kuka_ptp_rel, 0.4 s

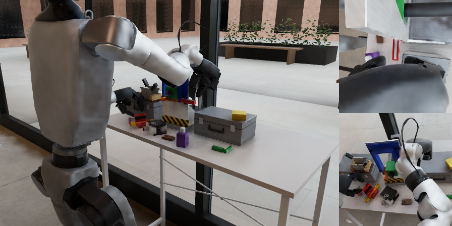R joints -63 -21 44 28 -45 47 45, 392 -81 144, -21 23 -95, 98 12 -18, 32, tips -25 67 129, -26 107 126, -56 47 56. L joints -36 39 -62 47 3 -11 45, 358 173 42, 37 -44 -82, 87 -15 48, 26, tips 11 61 125, 9 92 130, 44 34 51. Camera -389 -638 381, 72 62 -30, 65 -76 0

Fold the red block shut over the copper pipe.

R: GRIP(28.7)
L: PTP_REL {A1 -0.18, A2 -2.05, A3 -0.29, A4 3.68, A5 0.45, A6 -1.27, A7 0.92}
L: GRIP(0.0)
L: SET_thumb({thumb_x -2.0, thumb_y 11.2, thumb_z -3.1})
L: SET_index({index_x -2.6, index_y -9.9, index_z -3.4})
